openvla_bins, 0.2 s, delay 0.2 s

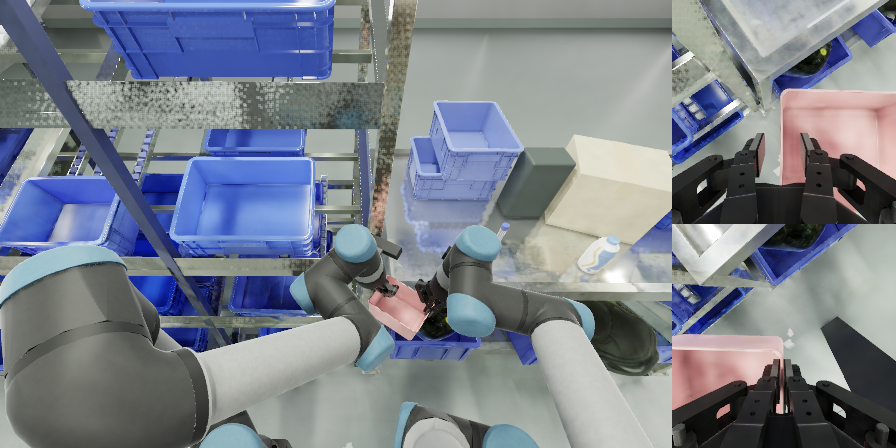R 239 217 844, -10 64 77, 79 51 -32, 3. L 111 170 883, 26 47 84, 80 37 -46, 32. Camera 946, 0 -66 -75

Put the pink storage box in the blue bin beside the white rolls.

128 128 128 128 128 128 0 128 127 127 128 128 128 96
